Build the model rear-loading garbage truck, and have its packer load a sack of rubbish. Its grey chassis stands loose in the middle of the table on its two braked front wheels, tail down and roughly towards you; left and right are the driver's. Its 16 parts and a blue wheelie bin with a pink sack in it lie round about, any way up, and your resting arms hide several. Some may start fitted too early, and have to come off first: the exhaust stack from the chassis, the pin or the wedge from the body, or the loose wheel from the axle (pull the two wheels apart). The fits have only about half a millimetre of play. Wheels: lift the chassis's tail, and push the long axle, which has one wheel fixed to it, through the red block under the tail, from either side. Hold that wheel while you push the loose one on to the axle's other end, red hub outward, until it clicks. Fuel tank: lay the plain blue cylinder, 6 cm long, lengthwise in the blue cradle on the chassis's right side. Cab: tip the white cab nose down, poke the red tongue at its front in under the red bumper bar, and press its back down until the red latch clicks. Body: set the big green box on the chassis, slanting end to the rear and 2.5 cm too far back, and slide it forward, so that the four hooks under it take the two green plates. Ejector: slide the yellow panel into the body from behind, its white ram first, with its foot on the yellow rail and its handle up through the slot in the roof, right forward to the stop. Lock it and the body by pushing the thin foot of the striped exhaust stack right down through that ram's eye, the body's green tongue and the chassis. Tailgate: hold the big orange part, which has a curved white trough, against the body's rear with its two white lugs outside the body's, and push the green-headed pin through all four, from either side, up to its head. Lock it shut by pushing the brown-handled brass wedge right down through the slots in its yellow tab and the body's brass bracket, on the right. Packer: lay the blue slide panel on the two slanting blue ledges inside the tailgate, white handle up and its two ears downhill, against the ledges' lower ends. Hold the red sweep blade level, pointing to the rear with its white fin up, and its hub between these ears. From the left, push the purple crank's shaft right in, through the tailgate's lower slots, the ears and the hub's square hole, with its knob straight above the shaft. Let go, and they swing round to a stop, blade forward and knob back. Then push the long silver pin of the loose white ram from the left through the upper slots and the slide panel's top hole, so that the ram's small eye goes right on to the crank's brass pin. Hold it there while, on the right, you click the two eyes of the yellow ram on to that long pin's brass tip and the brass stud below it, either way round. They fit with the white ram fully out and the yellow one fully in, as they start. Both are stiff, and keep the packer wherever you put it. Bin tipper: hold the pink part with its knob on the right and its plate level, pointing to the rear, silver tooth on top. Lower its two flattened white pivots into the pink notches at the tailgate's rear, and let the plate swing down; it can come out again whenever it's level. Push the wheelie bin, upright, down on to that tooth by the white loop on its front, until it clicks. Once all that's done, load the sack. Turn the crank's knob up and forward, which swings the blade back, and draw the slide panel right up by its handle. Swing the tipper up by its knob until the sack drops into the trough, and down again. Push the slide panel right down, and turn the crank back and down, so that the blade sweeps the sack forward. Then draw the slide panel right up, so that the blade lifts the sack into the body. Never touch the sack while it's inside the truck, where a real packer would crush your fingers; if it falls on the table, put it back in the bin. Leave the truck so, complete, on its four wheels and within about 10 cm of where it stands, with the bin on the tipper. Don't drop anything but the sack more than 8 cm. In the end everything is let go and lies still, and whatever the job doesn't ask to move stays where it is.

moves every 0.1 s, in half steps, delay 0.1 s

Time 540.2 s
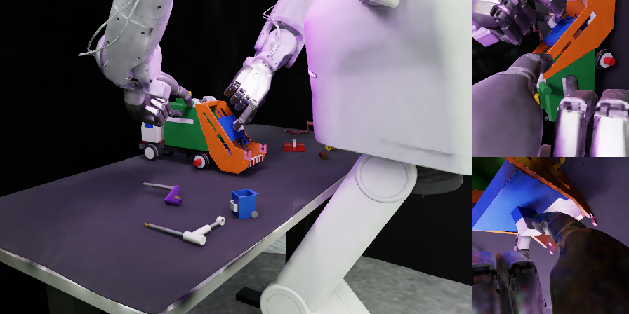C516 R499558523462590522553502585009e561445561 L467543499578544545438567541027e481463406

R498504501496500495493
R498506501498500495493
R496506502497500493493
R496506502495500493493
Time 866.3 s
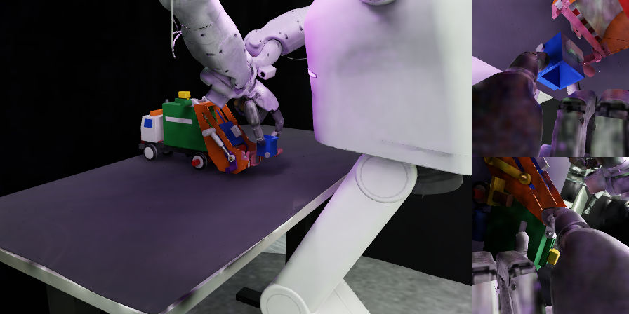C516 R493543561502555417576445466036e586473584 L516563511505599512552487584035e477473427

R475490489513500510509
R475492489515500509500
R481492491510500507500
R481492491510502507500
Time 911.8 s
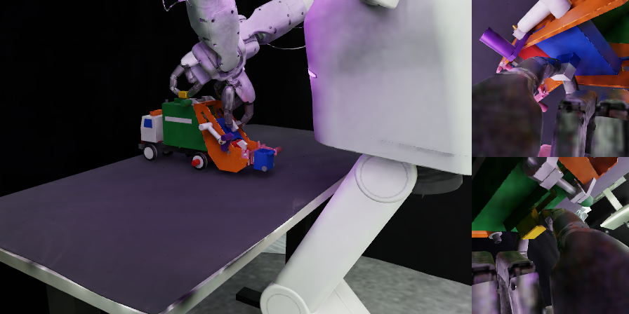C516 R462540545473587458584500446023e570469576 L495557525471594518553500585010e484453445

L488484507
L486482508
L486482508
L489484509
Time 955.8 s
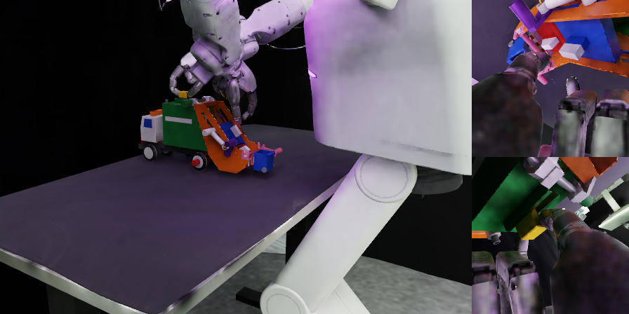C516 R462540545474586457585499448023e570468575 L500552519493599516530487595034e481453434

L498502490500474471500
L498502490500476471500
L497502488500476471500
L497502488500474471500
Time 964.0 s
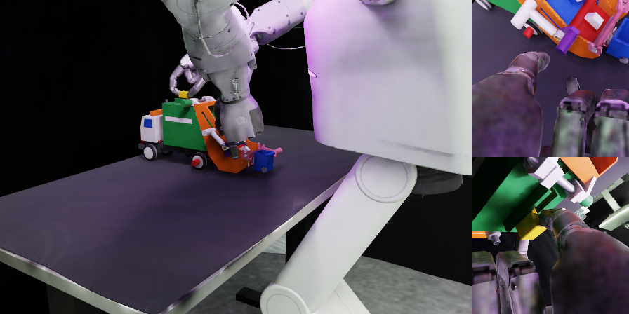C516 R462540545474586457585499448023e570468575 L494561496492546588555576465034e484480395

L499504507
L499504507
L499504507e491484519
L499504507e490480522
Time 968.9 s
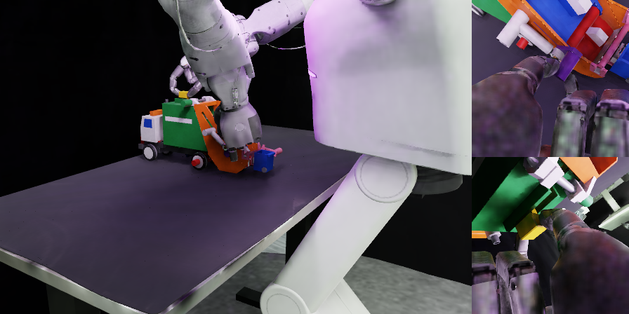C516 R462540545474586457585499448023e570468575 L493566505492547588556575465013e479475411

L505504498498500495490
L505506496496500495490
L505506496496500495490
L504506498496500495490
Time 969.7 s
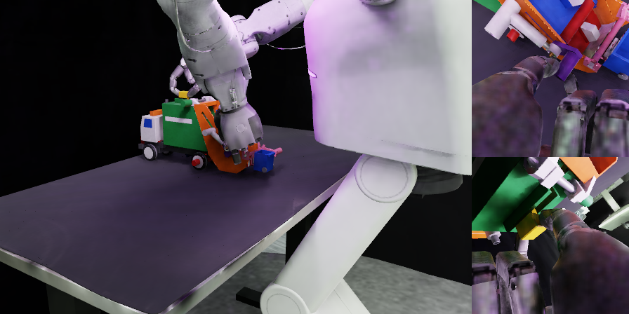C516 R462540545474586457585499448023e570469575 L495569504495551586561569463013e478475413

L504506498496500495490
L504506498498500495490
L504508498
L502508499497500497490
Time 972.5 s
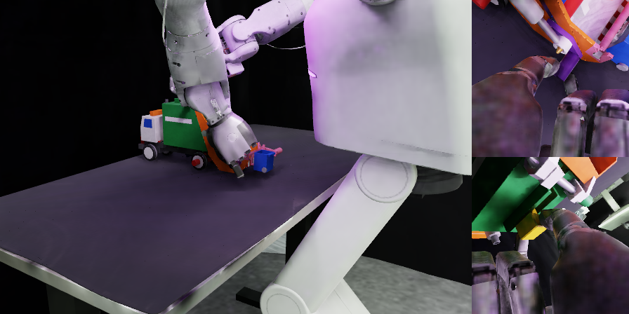C516 R462540545474586457585499448023e570469575 L495579504510563577576545453013e477473428

L495504504498500496490
L495504504498500495490
L495506504498500495490
L495506504
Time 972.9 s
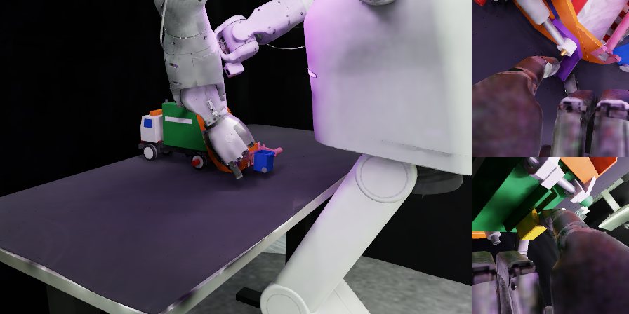C516 R462540545474586457585499448023e570469575 L494580504512564576578541453013e478474431

L495504502498500496490
L496502502e502494514
L495502504497500499490e501494517
L493502505497500497490
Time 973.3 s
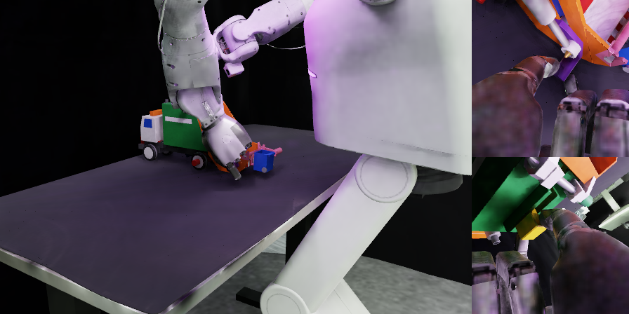C516 R462540545474586457585499448023e570469575 L494581505513565575578539452013e478474433

L493504505498500495490
L496502502
L496502502499500498490
L495504504498500496490
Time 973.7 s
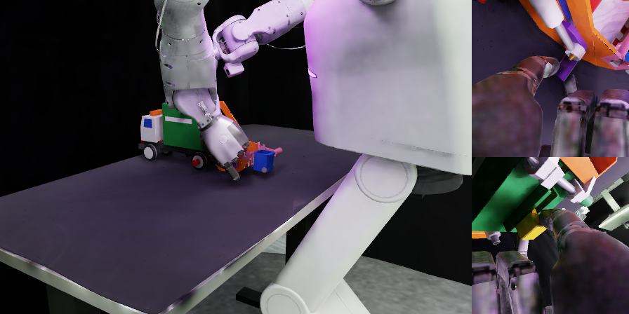C516 R462540545474586457585499448023e570469575 L493581505515566574580536451013e478474435

L496502502
hold
hold
hold
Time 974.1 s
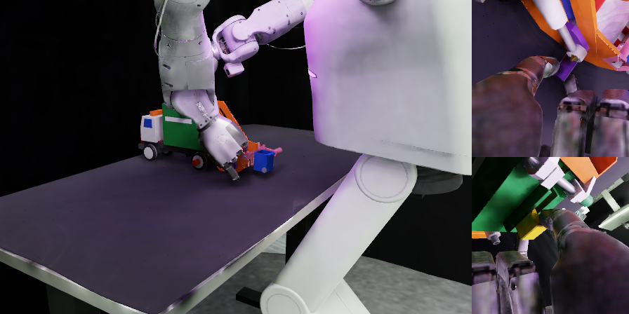C516 R462540545474586457585499448023e570469575 L493582505516566573580535451013e478475435

hold
L498500501500500500516
L498500501500500500516
L500500500500500500512
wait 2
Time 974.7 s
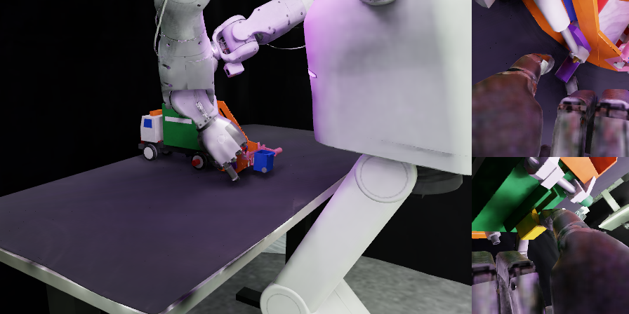C516 R462540545474586457585499448023e570469575 L492582505516566574580535451024e478474435

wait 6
L498492490
L496482480
L492462473502500504500
L493448468502500505500
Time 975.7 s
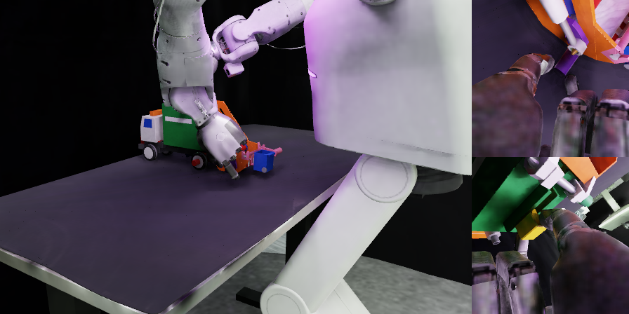C516 R462540545474586457585499448023e570469575 L492577502516566574580536451024e478471431

L502434499509498516500
L511426530516500526500
L515434539517500528500
L515446539517500528500
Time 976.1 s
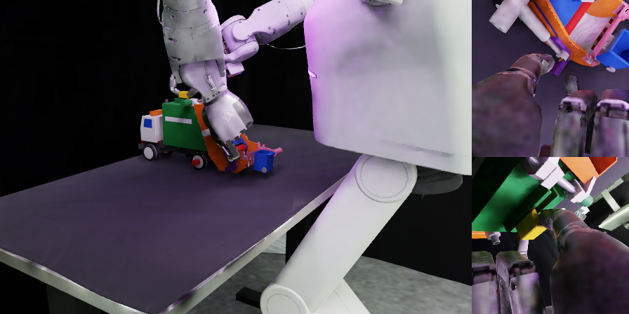C516 R462540545474586457585499448023e570469575 L494564505506561579573552455024e478463424

L515458539517500528500e505474507
L515468539517500528500e505482515
L511484526510502517500
L507496512506500508500
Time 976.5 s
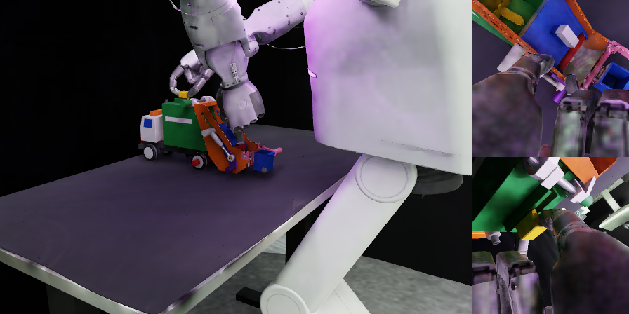C516 R462540545474586457585499448023e570469575 L497557512496552585562568461024e479459425

L503500507504500505500
L503500507503500503500
L503500507502500505500
L505502507502500505500
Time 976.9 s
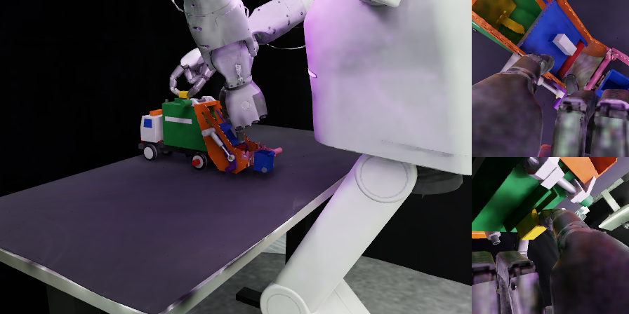C516 R462540545474586457585499448023e570469575 L497557514494549587559572463024e479460426

L503502507504500505500
L503500507
L503500507502500504500
L503500507502500505500
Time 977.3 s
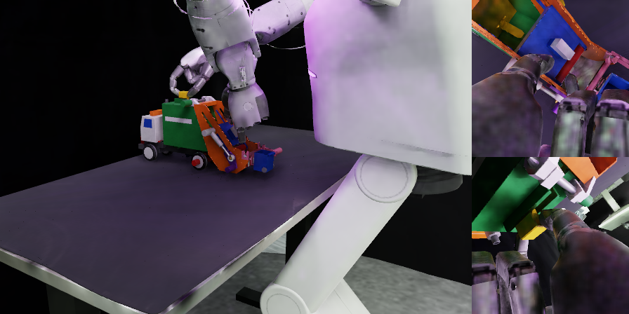C516 R462540545474586457585499448023e570469575 L498557515492547588557574465024e479460427

L505500507502500505500
L504500505502500504500
hold
hold
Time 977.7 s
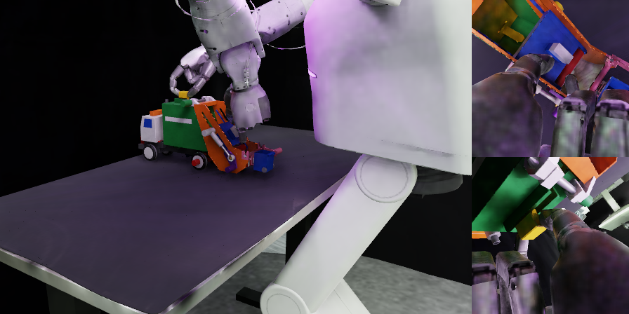C516 R462540545474586457585499448023e570469575 L499557516491546588555576466024e479460428

hold
hold
L500502504503500501524
L499504507500500500524
L499504507500500500513
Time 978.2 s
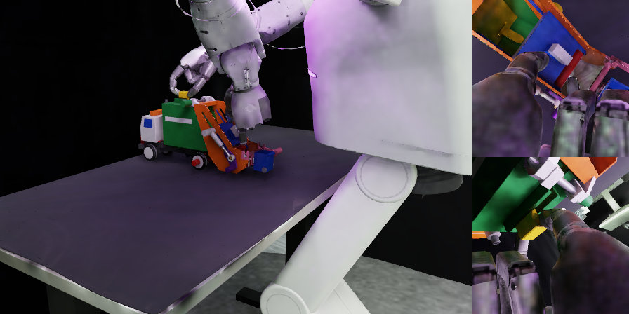C516 R462540545474586457585499448023e570469575 L499557517491546588555577466045e479461429

L501502506
L500502504
L498504505
L499504507
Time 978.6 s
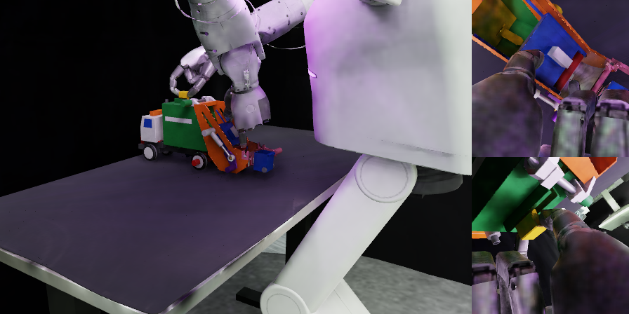C516 R462540545474586457585499448023e570469575 L498558518491545589555577466047e479461430

L501504506
L501504506
L499502507
L499502507
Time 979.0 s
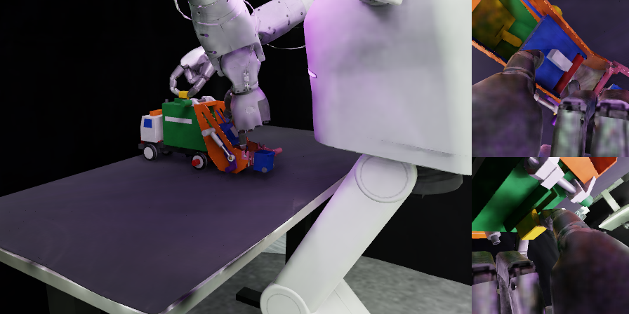C516 R462540545474586457585499448023e570469575 L498559520491545589554577466047e479462432

L501504506
L501504506
L499504507
L498502505
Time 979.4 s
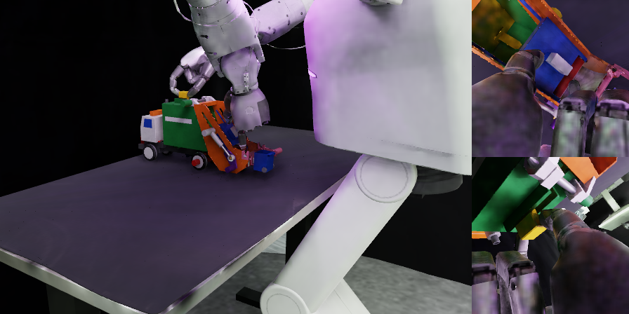C516 R462540545474586457585499448023e570469575 L498560521491545589554577466047e479463433

L500502504
L501504506
L499504507
L499502507
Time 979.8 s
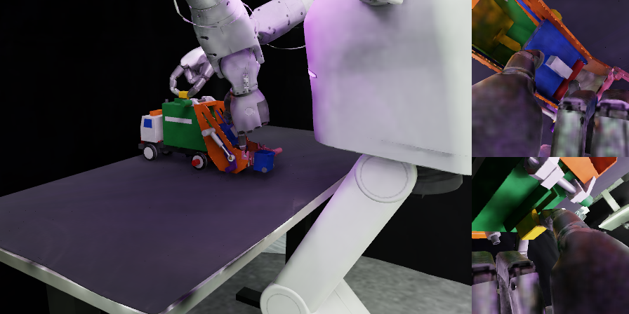C516 R462540545474586457585499448023e570469575 L498560522491545589554577466047e479463434

L501504506
L501504506
L499504507
L499502503
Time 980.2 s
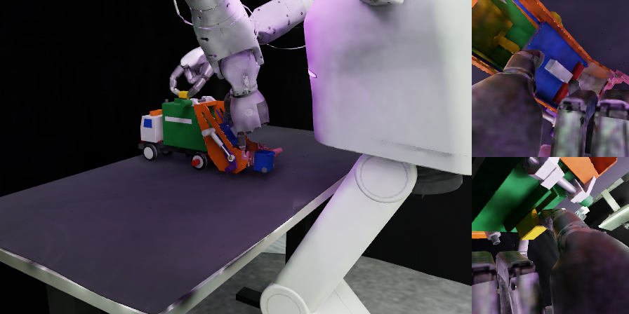C516 R462540545474586457585499448023e570469575 L498561524491545589554577466047e479464435

hold
hold
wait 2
L500500500500500500460
L500500500500500500460
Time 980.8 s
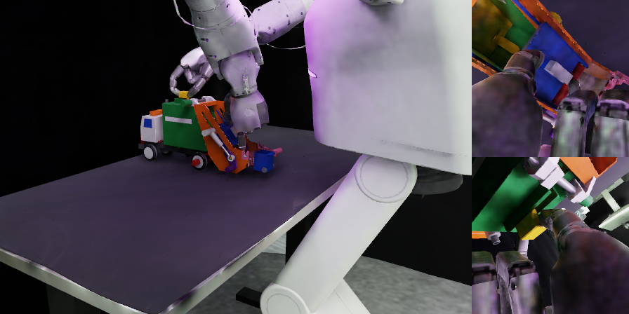C516 R462540545474586457585499448023e570469575 L498561524491545589555577466026e479464436

L500500500500500500476
L500500500500500500476
L500500500500500500476
hold
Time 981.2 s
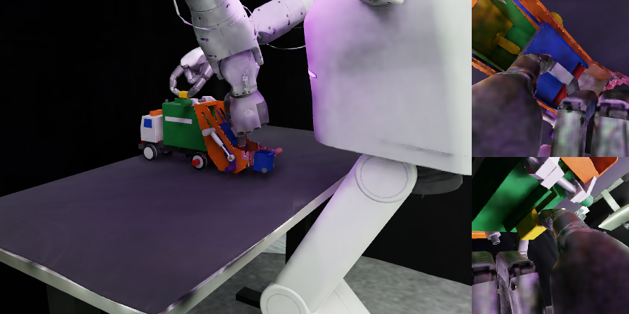C516 R462540545474586457585499448023e570468575 L498561524491545589555577466026e479464436

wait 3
L495494502
L492488506
L490486507
L489484509
L487482510
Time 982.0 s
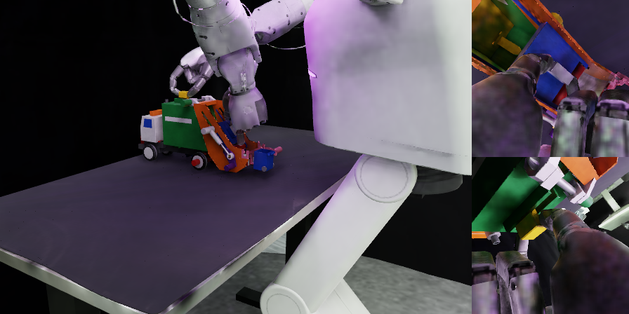C516 R462540545474586457585499448023e570468575 L497559524492546588555576465026e479463435

L485482511
L485482511
L485482511
L488484507
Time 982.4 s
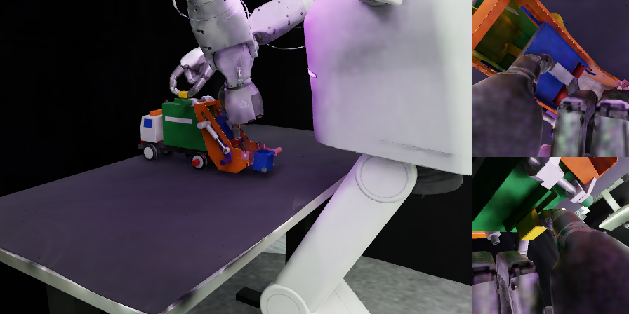C516 R462540545474586457585499448023e570469575 L495556526491546588555576466026e479461435

L488484507
L488484507
L489484509
L489484509
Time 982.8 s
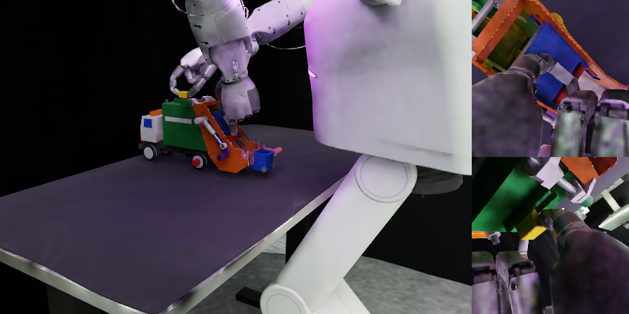C516 R462540545474586457585499448023e570469575 L493553527491546588555576466026e480459435

L488484507
L488484507
L489484509
L492488506
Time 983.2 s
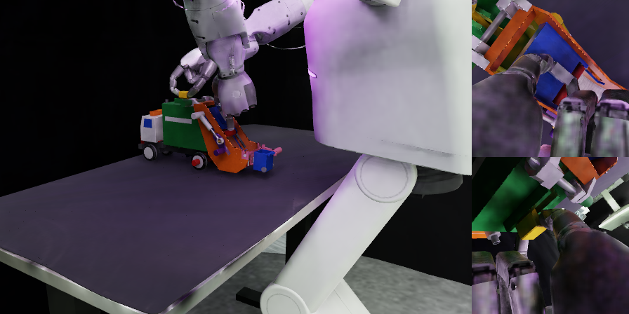C516 R462540545474586457585499448023e570469575 L491550528491546588555576466026e480458434

L497494503
L497496503
L497496503
L497496503
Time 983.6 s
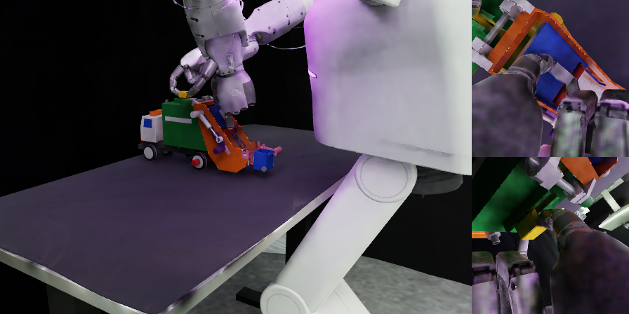C516 R462540545474586457585499448023e570468575 L490550528491546588555576466026e480458434

L497496503
L497498503
L497498503
hold
hold
L500500500
L502504499
L502504499
L502504499
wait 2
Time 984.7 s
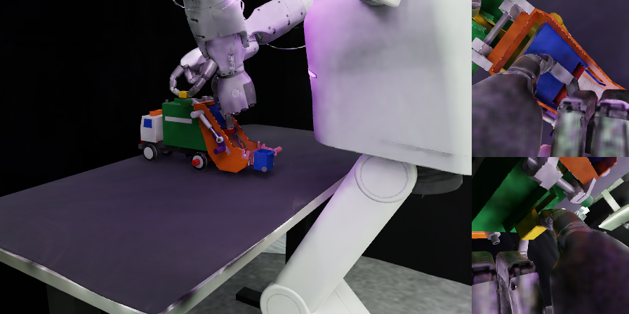C516 R462540545474586457585499448023e570468575 L491550528491545589555577466026e480458434

hold
hold
R500500500500500500515 L501502497498500501515
R500500500500500500515 L499500498498500501515
R500500500500500500514 L499500498500500500514
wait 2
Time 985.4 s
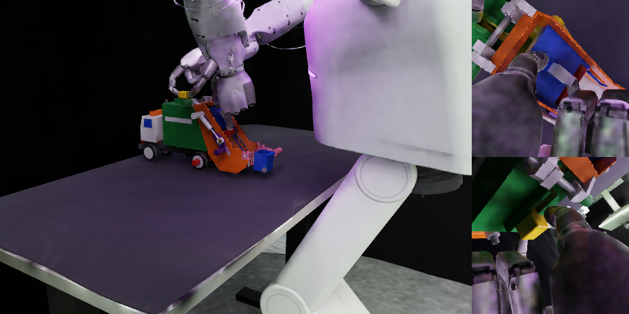C516 R462540545474586457585499448034e570468575 L490550529491545589554577467036e480458434

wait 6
R504490505 L502496490
R507480510 L504490479
R506476515 L500486476
R504484509 L500490485
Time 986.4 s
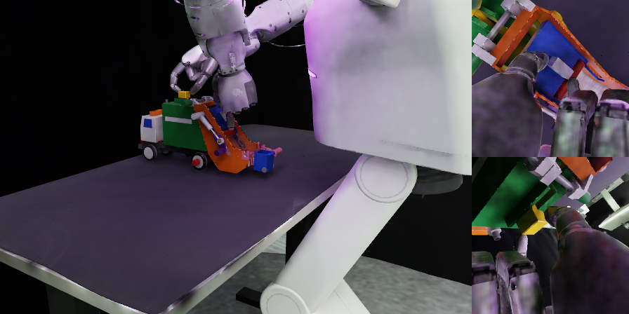C516 R463537547474587457585499448034e572467576 L491549525491545589555577466036e480457431

R510488509495500498500 L498492486501504502500
R518488512491500495500 L496490480502508505500
R521488517491500495500 L495490478503510507500
R521488517491500495500 L496490480503510507500
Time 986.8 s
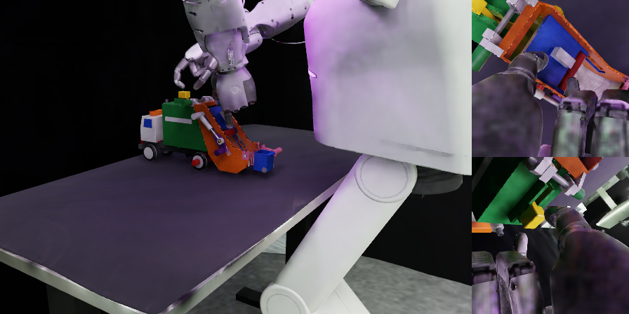C516 R467535550477585453585494448034e575466578 L491547521494544590550579465036e480455427

R516490512494500496500 L497492484502506505500
R517498510491498495500 L496494491504508505500
R522506510488498492500 L493496494506512508500
R525510511487500490500 L491498495504512509500
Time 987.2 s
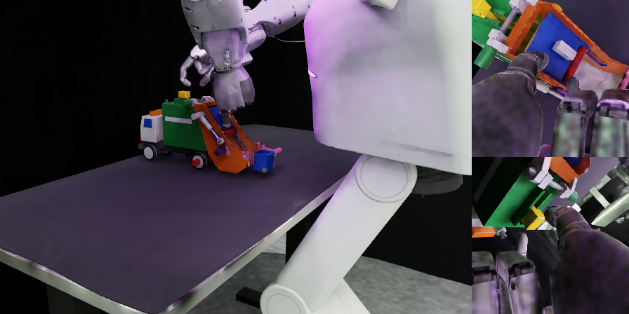C516 R471534552481582447585487449034e578466580 L490546518498541591543582464036e480454423

R525508511487500490500 L493498494504512509500
R522508510488500492500 L493498494506512508500
R522508510488500492500 L493498494505512507500
R525510511485500491500 L493498494504512509500
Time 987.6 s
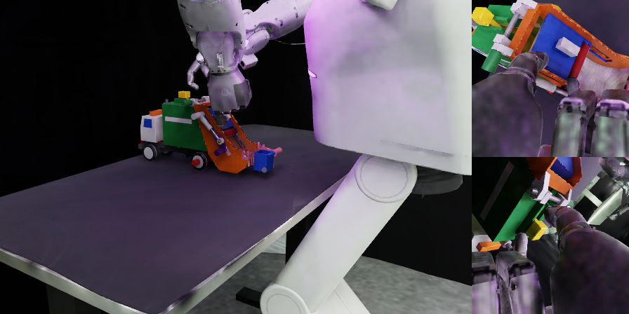C516 R476536554487578439584477451034e580467581 L488546517504538592535586463036e481453421

R525510511485500491500 L493498494504512509500
R525510511488498492500 L493498494506512508500
R522508510488498492500 L493498494506510508500
R522508510488500492500 L493498494503512507500
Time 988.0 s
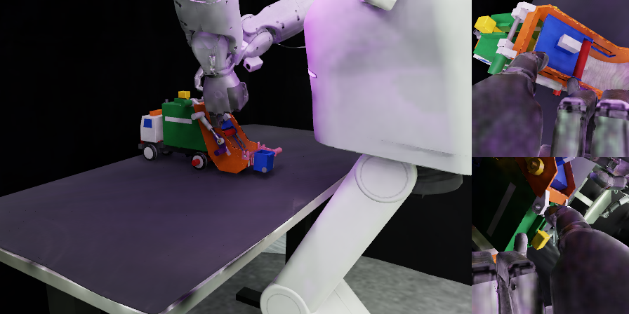C516 R481538556492572431583467455034e583469582 L487546516510535593526589463036e481453420

R524510509487500490500 L493498494504512509500
R525510511487500490500 L491498495506512508500e500504489
R525510511488500492500 L493500494506512508500
R522508510488500492500 L493500494504512509500
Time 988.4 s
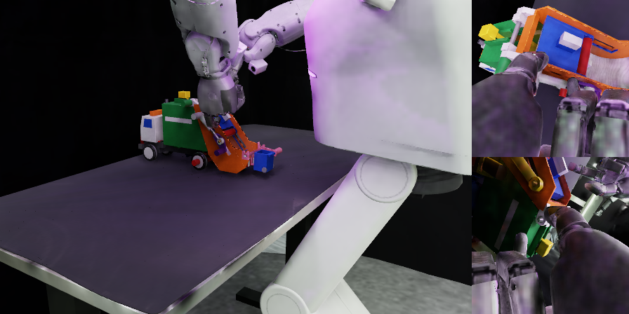C516 R486540558496566425580457459034e584470583 L485545514516533593517592464036e481452418

R522508510487500490500 L494498496504512509500
R525510511485498491500 L492498497506512508500
R525510511486498493500 L493498494506512508500
R525510511488500492500 L492498492504512509500
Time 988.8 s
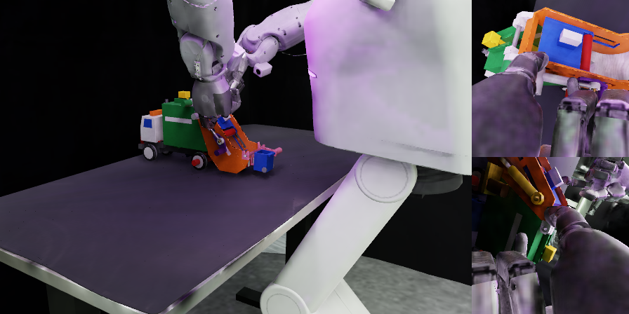C516 R491542560501558419578448464034e585472583 L484545513523531592507594467036e482452417

R522510510488500492500 L493498494503512507500
R511506506493500494500 L490498491506520513500
L484498488511528519500
L483498486512530521500
